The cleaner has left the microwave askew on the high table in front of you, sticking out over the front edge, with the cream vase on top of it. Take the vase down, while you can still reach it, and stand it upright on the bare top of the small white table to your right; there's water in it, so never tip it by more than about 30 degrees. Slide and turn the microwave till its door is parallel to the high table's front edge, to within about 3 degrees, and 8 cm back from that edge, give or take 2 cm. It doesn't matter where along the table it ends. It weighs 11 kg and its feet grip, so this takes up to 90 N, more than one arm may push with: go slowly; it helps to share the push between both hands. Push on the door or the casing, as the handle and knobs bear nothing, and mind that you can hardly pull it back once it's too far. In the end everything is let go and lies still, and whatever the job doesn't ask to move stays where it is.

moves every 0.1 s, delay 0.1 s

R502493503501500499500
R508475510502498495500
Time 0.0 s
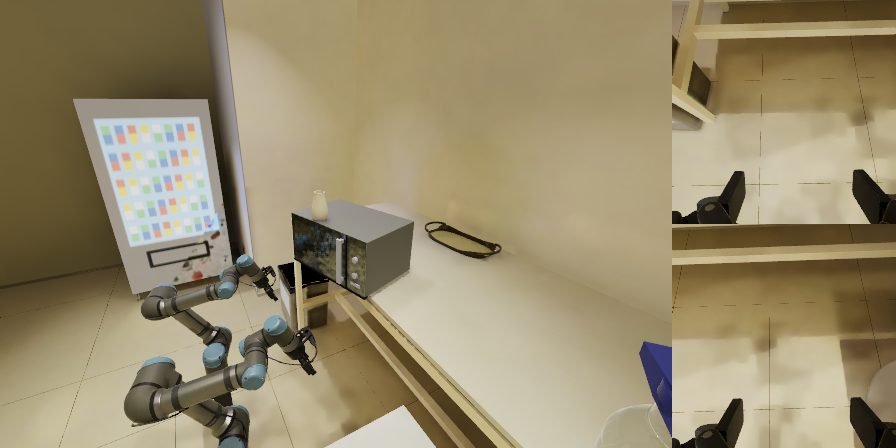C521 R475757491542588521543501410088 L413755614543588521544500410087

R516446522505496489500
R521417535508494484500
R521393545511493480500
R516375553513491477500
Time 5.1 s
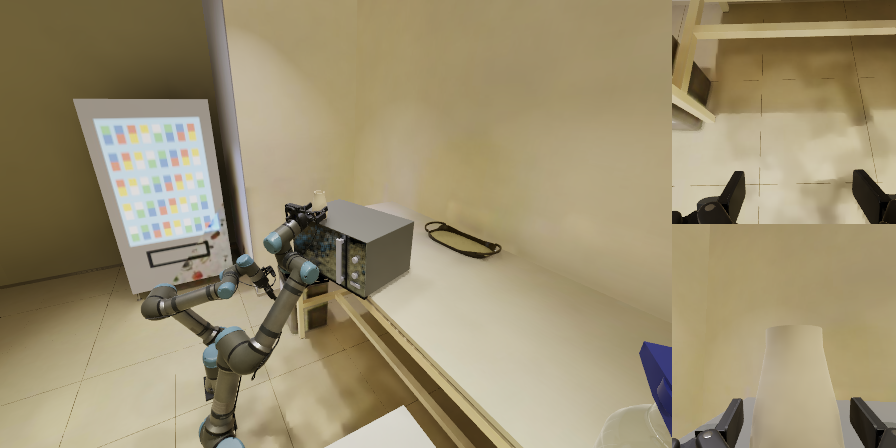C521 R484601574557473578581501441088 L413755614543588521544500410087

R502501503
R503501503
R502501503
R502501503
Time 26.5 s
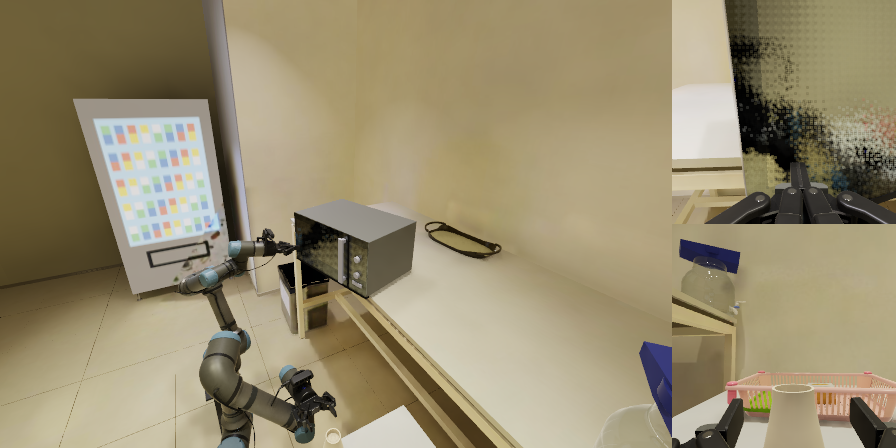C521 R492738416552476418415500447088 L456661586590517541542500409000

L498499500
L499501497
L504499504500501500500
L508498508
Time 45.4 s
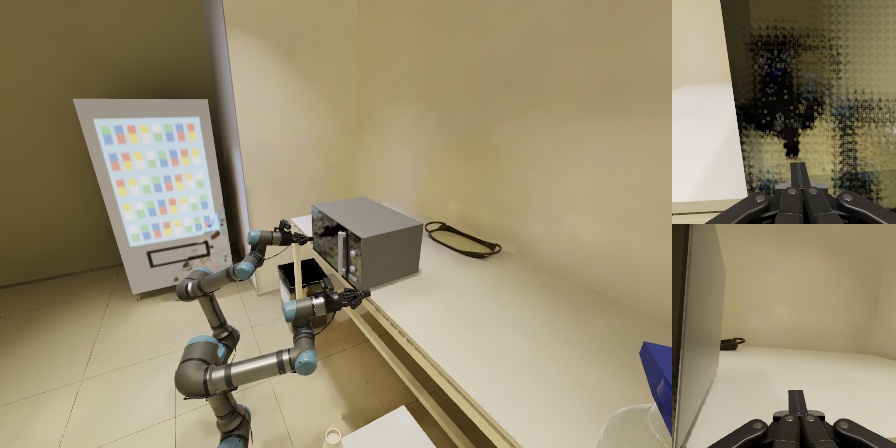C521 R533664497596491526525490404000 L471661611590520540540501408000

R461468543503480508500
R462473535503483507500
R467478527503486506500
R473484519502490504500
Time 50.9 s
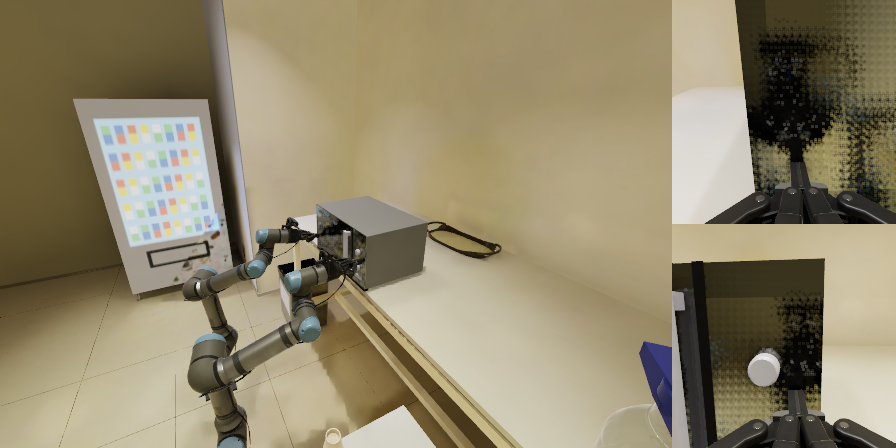C521 R527647524584501554554500416000 L478659618588518544544500410000

R503498499 L504498504
R511497504 L508497508
R516495506 L511495512
R516496507 L512496512
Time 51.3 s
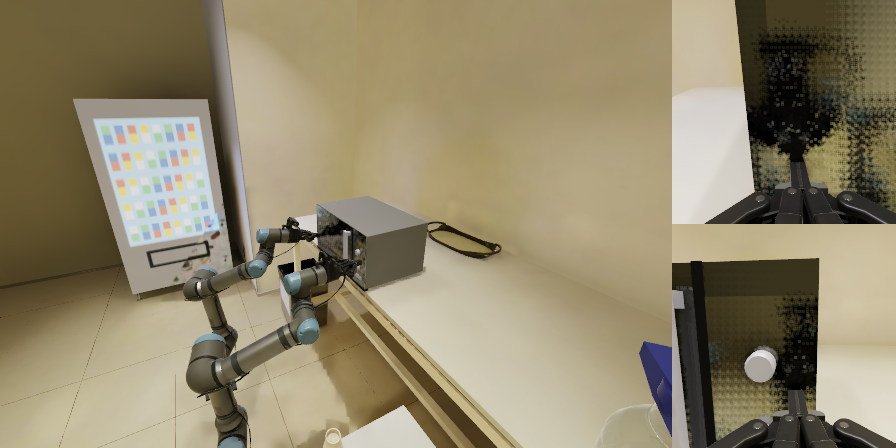C521 R528647524584501554554500416000 L479659619588518544544500410000

R500500500 L500500500
R500500500 L500500500
R498498500 L491505490
R498500499 L495503494
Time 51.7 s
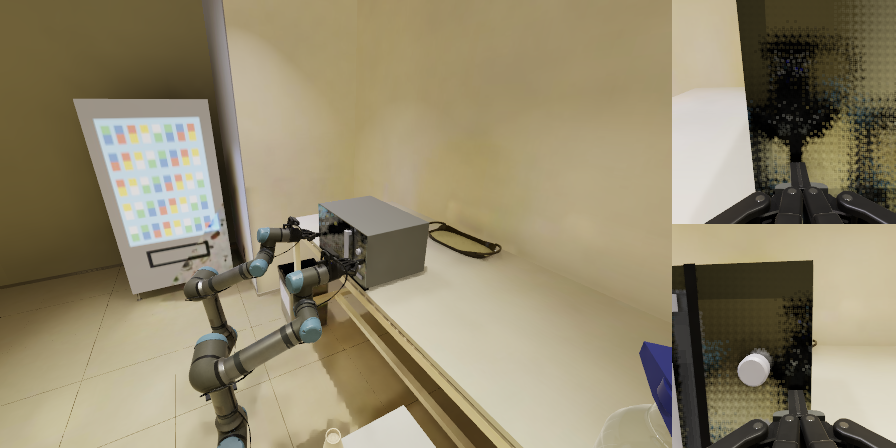C521 R529646524584501554554500416000 L480659619588518544544500410000

R497502499 L497501497
R497504502500501500500 L499504502
R494508504501502499500 L499508505
R494507504 L498507505
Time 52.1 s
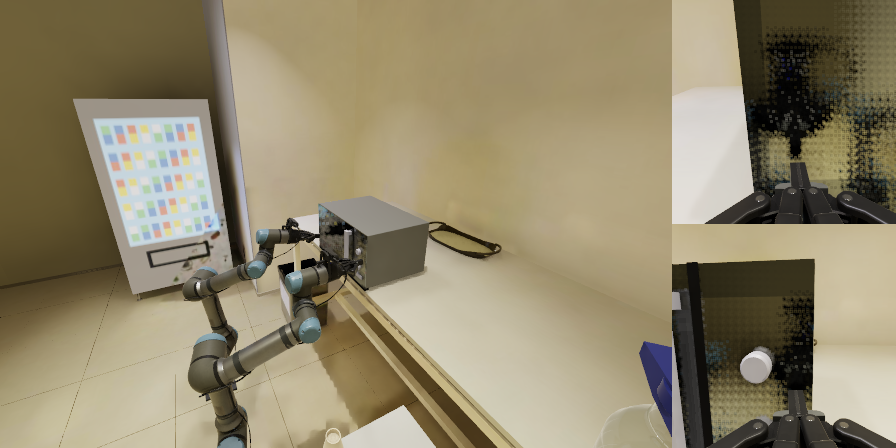C521 R528648525585501553553500415000 L479660618588518544544500410000

R502501504 L504501505
R510495505 L509495505
R514494507 L514493507
R515494507 L514494507
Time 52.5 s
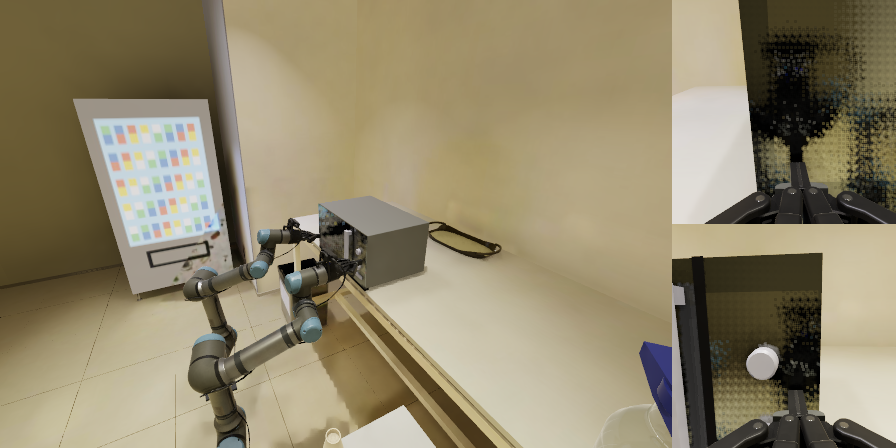C521 R529648526585500552552500415000 L480660620588518544544500410000

R500500500 L500500500
R500500500 L500500500
L495503497
R499503500 L496503497
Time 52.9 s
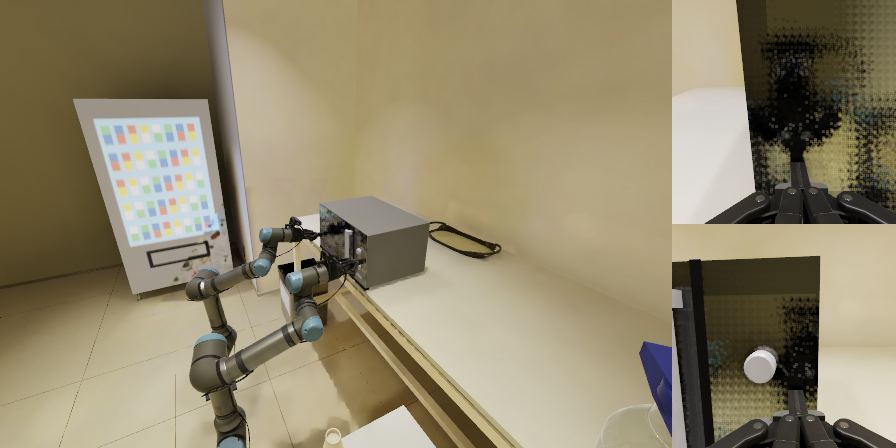C521 R529648526585500552552500415000 L482659621588518544545500410000

R505497503 L501499502
R510496505 L508497507
R515496508 L512495510
R515496508 L512496510
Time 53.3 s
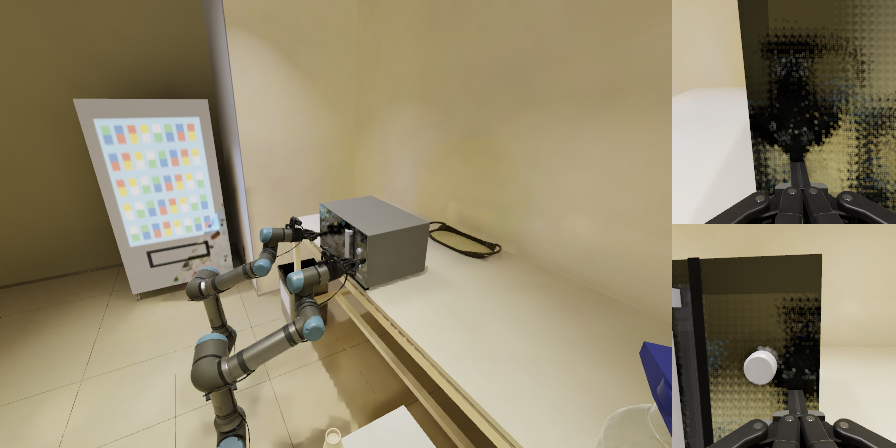C521 R530648527585500552552500415000 L482659622588518544544500410000

R500500500 L500500500
R500500500 L500500500
R489503494 L491504491
R492503495 L493504493
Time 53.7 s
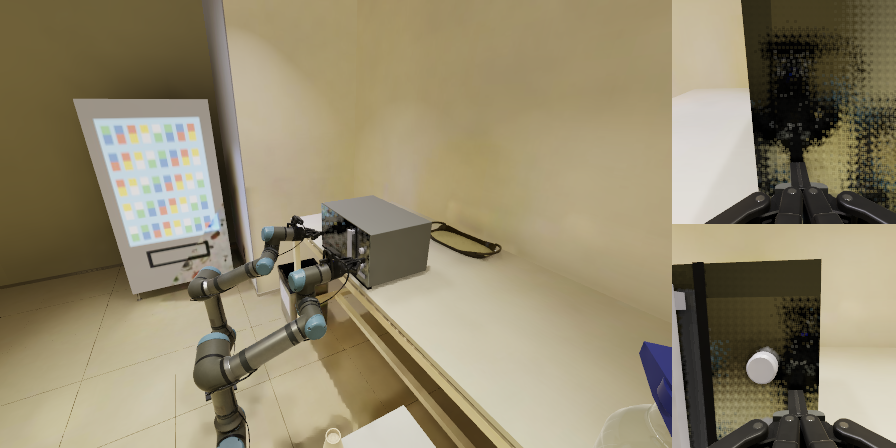C521 R531647527585500552552500415000 L483659622588518544544500410000

R497500497
hold
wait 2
R505498503 L505499503
R510497505 L509497507
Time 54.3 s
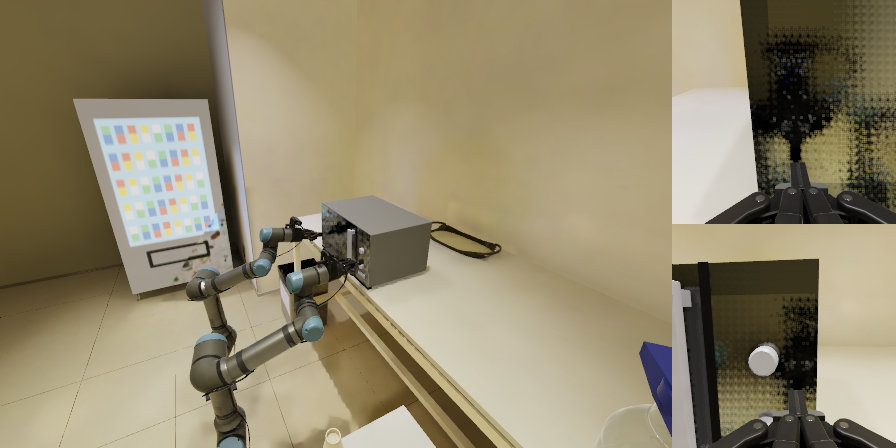C521 R529648526585500552552500415000 L483659622588518544544500410000

R515496508 L513495510
R515497508 L512495510
R515496508 L513495509
R500500500 L500500500
